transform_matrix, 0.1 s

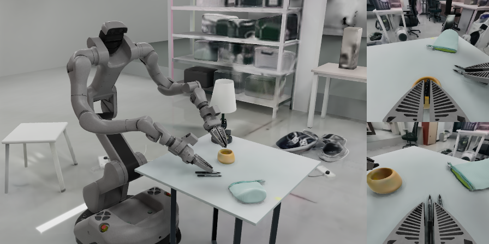R 590 132 28, 55 57 -61, 72 -69 0, 20. L 536 305 93, 76 -17 -63, -21 -98 0, 11. Base. Camera 1603 -1048 845, -67 66 -34, 70 71 0
right matrix: 0.419 0.723 0.549 0.590 0.440 -0.691 0.573 0.132 0.794 0.002 -0.608 0.028; gripper: 0.020
left matrix: 0.615 -0.214 0.759 0.536 -0.134 -0.977 -0.167 0.305 0.777 0.001 -0.629 0.093; gripper: 0.011
base: 0.000 0.000 0.000

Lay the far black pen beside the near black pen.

right matrix: 0.418 0.724 0.549 0.589 0.443 -0.690 0.573 0.131 0.793 0.004 -0.609 0.035; gripper: 0.022
left matrix: 0.613 -0.213 0.761 0.536 -0.133 -0.977 -0.167 0.306 0.779 0.001 -0.627 0.093; gripper: 0.000
